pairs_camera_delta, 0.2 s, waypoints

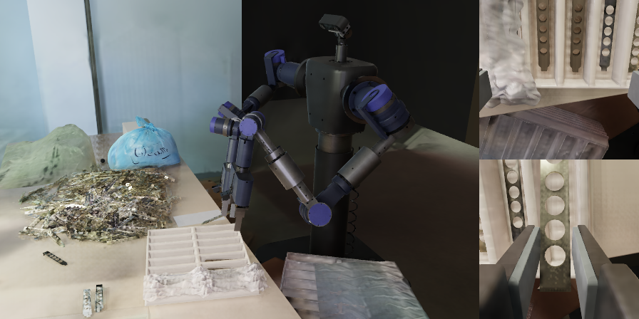R -57 191 1777, -15 97 18, -9 -20 98, 19. L -15 192 1528, -14 94 32, -17 -34 93, 85. Camera 879, 0 -94 -34

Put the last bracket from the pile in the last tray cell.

R: position x=+2 y=+0 z=-1 rotation rx=-0.1 ry=-0.2 rz=+0.0 grip=-4 | L: position x=+0 y=+2 z=+4 rotation rx=+0.0 ry=+0.3 rz=+0.0 grip=+1
